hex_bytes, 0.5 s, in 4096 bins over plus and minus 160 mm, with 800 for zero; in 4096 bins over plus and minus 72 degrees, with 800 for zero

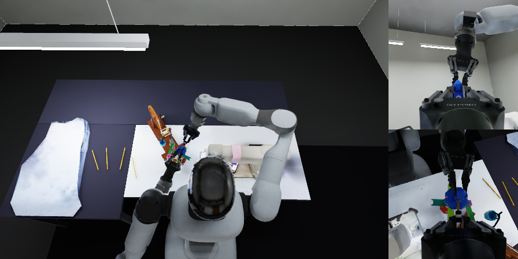R -55 1098 546, -35 91 -21, -88 -24 42, 12. L -77 1081 500, 42 -35 84, 90 9 -42, 19. Camera 1427, 0 87 50, 100 0 0

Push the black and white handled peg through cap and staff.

88B8048387F77F280AFFF800800800800800800FFF
